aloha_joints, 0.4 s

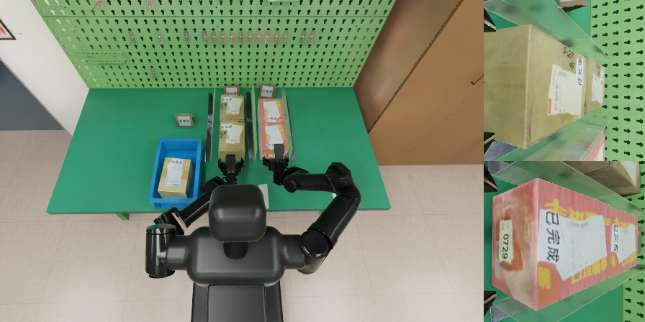R joints 102 -138 -54 -96 -108 -19 -44, 577 -208 83, 79 -1 -62, -2 -100 0, 97. L joints -24 15 -56 -82 45 9 51, 575 29 83, 93 2 -37, 2 -100 0, 97. Camera -170 -5 1337, 50 -2 -86, -1 -100 1
[-0.417, 0.261, -0.969, -1.423, 0.785, 0.162, 0.887, 0.90, 1.777, -2.403, -0.935, -1.669, -1.891, -0.332, -0.774, 0.90]

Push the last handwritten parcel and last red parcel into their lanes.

[-0.405, 0.331, -0.997, -1.589, 0.836, 0.211, 0.973, 1.00, 1.725, -2.334, -0.921, -1.807, -1.862, -0.328, -0.843, 1.00]
